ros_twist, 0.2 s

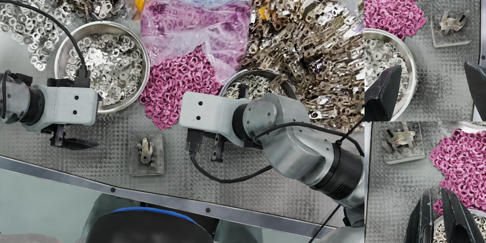R 220 -27 73, 1 55 -84, 100 -2 -1, 9. L 206 132 80, 1 -64 -77, -100 -5 2, 62. Camera 90 -15 954, 15 2 -99, 13 -99 0

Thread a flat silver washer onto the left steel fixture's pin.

right_twist: {linear: {x: -0.113, y: 0.179, z: 0.003}, angular: {x: 0.05, y: -0.01, z: 0.43}}
right_gripper: {position: 0.000}
left_twist: {linear: {x: 0.053, y: 0.090, z: 0.009}, angular: {x: -0.20, y: -0.01, z: 0.00}}
left_gripper: {position: 0.082}
